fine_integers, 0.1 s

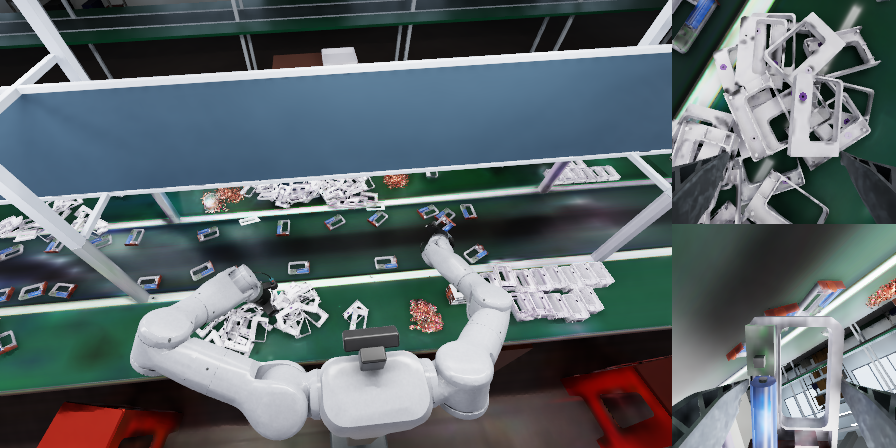R 666 -447 137, 80 -41 -44, 58 70 42, 63. L 376 301 134, 13 -23 -96, -87 -50 0, 82. Camera -124 74 1224, 62 -4 -78, -9 -100 -2
66574,-44712,13717,9278,17995,75,6336,37607,30113,13443,25843,-14938,3517,8162

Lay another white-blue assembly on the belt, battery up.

64827,-43852,10323,13812,18565,317,4984,37613,30101,13450,25846,-14927,3509,8260
